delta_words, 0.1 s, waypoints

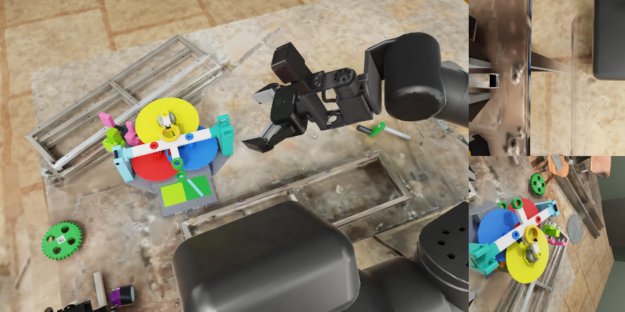R 24 550 412, -80 57 18, 21 0 98, 104. L -295 857 92, -11 96 26, -93 -1 -37, 28. Camera 877, 0 86 52, 100 0 0

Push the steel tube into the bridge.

R up 1 tipaway 0 open 1 L right 1 down 2 near 1 tipaway 0 close 28
